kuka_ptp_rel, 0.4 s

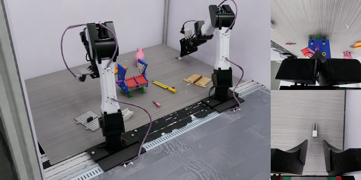R joints -29 111 63 7 -25 -21, 449 -484 47, 80 4 -59, 6 -100 1, 40. L joints -18 105 83 -65 13 -103, 320 126 111, -1 -23 -97, 100 -8 1, 0. Camera -726 720 745, 71 -50 -50, -58 -82 0

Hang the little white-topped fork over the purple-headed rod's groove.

R: PTP_REL {A1 1.39, A2 2.93, A3 0.83, A4 3.95, A5 2.73, A6 2.81}
R: GRIP(40.4)
